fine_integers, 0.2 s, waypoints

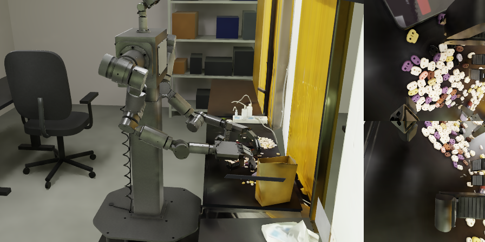R 428 -90 30, 1 48 -88, -92 34 18, 123, tips -60 -29 152, -101 -168 146, -78 -190 142, -5 -90 64. L 462 66 30, -20 -46 -86, 97 2 -23, 123, tips -62 50 146, -92 188 127, -71 214 121, -11 105 32. Base. Camera 395 -1788 856, -11 93 -34, 99 12 0
42786,-9028,3029,-15549,23282,5896,12276,-6027,-2887,15183,-10149,-16772,14638,-7828,-18970,14220,-548,-9000,6417,46215,6626,3026,19518,21076,-7327,12267,-6170,5004,14606,-9235,18806,12731,-7071,21424,12149,-1114,10493,3206,0,0,0

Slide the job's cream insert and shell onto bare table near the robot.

42439,-9241,2921,-15913,23065,6003,12287,-6054,-2843,15194,-10104,-16710,14649,-7789,-18915,14233,-552,-8991,6384,46292,6804,2832,19551,21078,-7366,12400,-6120,5021,14591,-9231,18801,12734,-7078,21435,12145,-1110,10492,3220,-4,-11,6
